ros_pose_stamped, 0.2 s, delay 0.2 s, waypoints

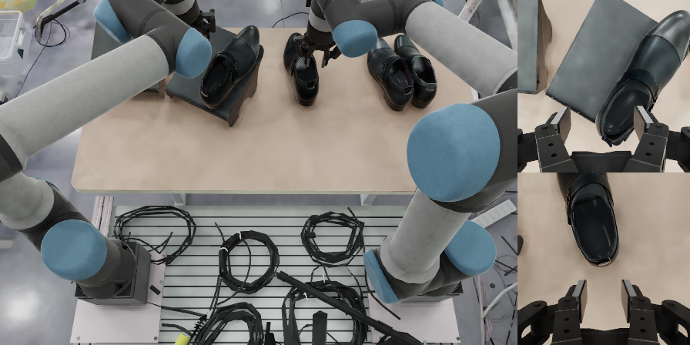R 502 -129 210, 7 0 -100, -10 -99 0, 32. L 503 184 297, 25 -4 -97, 5 -100 6, 57. Camera -208 29 1064, 41 -1 -91, -1 -100 0
right_pose: {position: {x: 0.5015, y: -0.1289, z: 0.2101}, orientation: {x: 0.998, y: -0.052, z: 0.035, w: 0.000}}
right_gripper: {position: 0.0321}
left_pose: {position: {x: 0.5026, y: 0.1839, z: 0.2973}, orientation: {x: 0.992, y: 0.027, z: 0.124, w: 0.025}}
left_gripper: {position: 0.0572}

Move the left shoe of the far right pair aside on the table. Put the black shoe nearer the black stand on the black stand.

right_pose: {position: {x: 0.5221, y: -0.2576, z: 0.1961}, orientation: {x: 0.996, y: 0.062, z: 0.005, w: -0.056}}
right_gripper: {position: 0.0324}
left_pose: {position: {x: 0.5247, y: 0.0668, z: 0.2396}, orientation: {x: 0.996, y: 0.062, z: 0.057, w: -0.020}}
left_gripper: {position: 0.0438}
